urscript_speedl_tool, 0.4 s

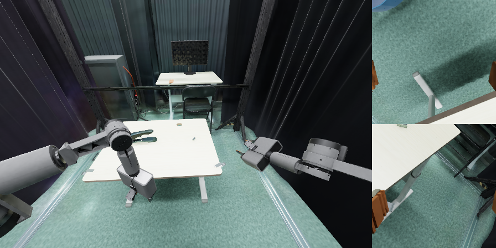R 279 458 459, -25 48 84, 71 -50 50, 68. L -186 530 264, 0 100 -1, -89 1 46, 68. Base. Head 0 36. Camera 648, -1 57 82, 100 2 0

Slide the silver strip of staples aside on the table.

speedl(in_tool([0.000, 0.000, 0.000, 0.00, 0.00, 0.00]), a=5) # right
rq_move(0) # right
speedl(in_tool([0.000, 0.000, 0.000, 0.00, 0.00, 0.00]), a=5) # left
rq_move(0) # left
set_base([0.048, -0.019, -0.010])
set_head([0.00, 0.00])
